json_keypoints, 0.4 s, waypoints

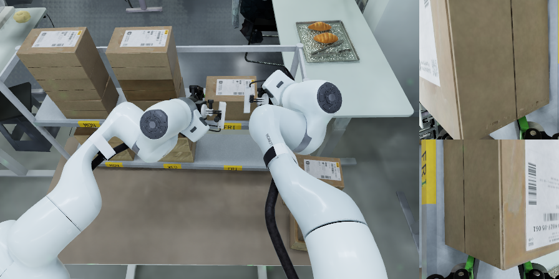R 621 -328 415, 61 34 -71, 76 -2 64, 41. L 627 -137 411, 73 -27 -62, -64 2 -77, 46. Camera -7 -210 1118, 56 6 -82, 2 -100 -6
{"right": {"points": [547.8, -369.1, 500.7, 597.9, -327.1, 395.6, 644.4, -328.5, 434.8]}, "left": {"points": [539.4, -105.1, 485.7, 606.2, -136.5, 385.4, 648.8, -138.2, 436.3]}}

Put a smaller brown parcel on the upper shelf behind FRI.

{"right": {"points": [549.0, -372.0, 497.5, 597.5, -328.1, 392.4, 644.6, -329.3, 431.5]}, "left": {"points": [536.1, -99.4, 486.2, 603.1, -132.7, 386.6, 645.5, -134.2, 437.8]}}
